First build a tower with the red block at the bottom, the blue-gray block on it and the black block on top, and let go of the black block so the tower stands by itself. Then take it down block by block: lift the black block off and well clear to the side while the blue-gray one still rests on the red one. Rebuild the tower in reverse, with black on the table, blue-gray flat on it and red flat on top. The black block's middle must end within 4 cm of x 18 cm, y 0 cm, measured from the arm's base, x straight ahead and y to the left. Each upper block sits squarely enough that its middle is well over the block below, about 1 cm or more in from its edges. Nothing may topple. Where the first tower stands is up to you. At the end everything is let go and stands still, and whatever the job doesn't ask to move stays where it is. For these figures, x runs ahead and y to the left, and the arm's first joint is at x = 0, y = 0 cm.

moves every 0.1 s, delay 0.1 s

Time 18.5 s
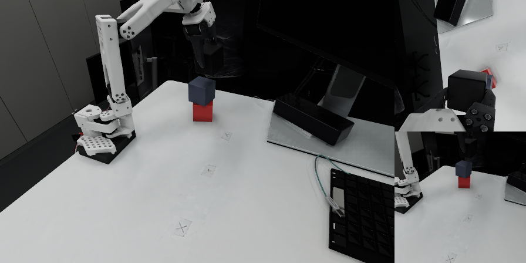C538 R507548379538590522547461579050

R494504506499496502490
R493504506499496503490
R494504506498496503490
R495504505499497502490
R497502504
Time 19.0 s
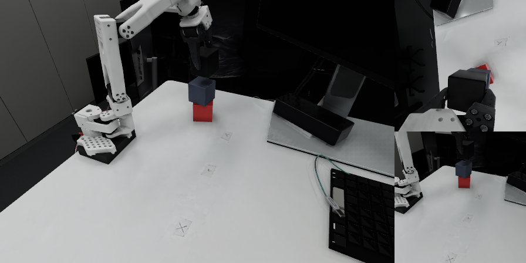C538 R505550381533592521545465582050

R498501503
R499500503
R498499502
R498500502
R499500503
R499500502
